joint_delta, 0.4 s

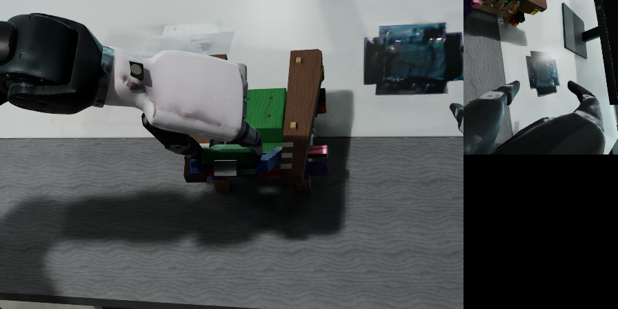R joints -59 -67 96 -20 27 21 -68, 482 -250 185, 69 47 -55, 68 -14 72, 55, tips 3 79 175, 4 155 186, -7 91 119, -28 92 121, -46 95 119. L joints -89 41 -79 -19 17 -5 -26, 368 -7 200, 9 1 -100, 2 -100 -1, 53, tips 14 94 165, 16 169 170, 22 103 108, 41 105 108, 58 110 105. Camera -27 -184 720, 58 25 -77, 16 -97 -19

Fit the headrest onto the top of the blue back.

R500500500500500500500505t500501500i500500500m500500500 L492503504510489493496511t500499500i500503499
